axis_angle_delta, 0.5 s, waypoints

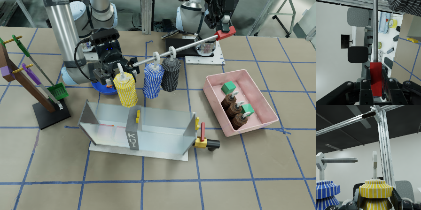R 583 -56 414, 87 36 33, 40 -92 -4, 52. L 459 214 494, 94 10 -34, -33 -11 -94, 20. Camera 874 6 796, -50 7 -87, 2 100 7

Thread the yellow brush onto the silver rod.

right position: -0.7 2.1 0.1; rotation: -0.13 -0.49 0.86 0.7; gripper: 1.2
left position: 0.0 0.0 0.0; gripper: 0.0
